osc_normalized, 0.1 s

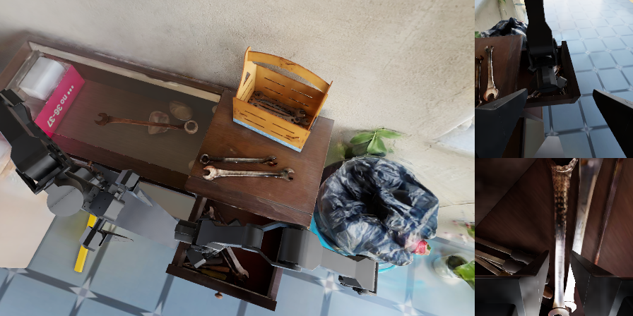R -31 0 -120, 0 -4 -100, 77 -64 2, 26. L -57 174 177, -7 -76 -65, -99 11 -1, 86. Camera -97 -82 881, 35 11 -93, 31 -95 0

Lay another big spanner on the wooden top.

[-0.002, -0.002, 0.001, 0.000, 0.000, 0.000, 0.44, 0.000, 0.000, 0.000, 0.000, 0.000, 0.000, -1.00]
